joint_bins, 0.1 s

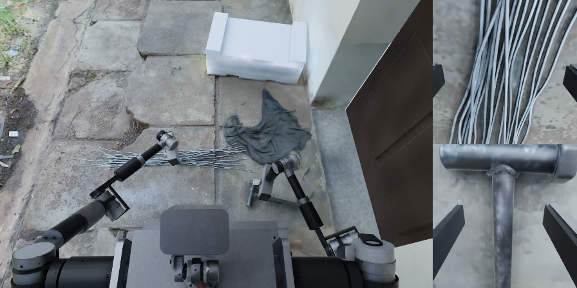R joints 117 -76 -115 -84 28 99 -52, 412 -238 119, 2 9 -100, 97 -23 0, 46. L joints -124 -91 142 -51 -26 67 -143, 622 193 72, 13 -10 -99, 97 23 11, 71. Camera -27 -42 1412, 47 2 -88, 0 -100 -2

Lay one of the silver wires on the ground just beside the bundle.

128 128 128 128 128 128 128 145 128 128 128 128 128 128 128 212
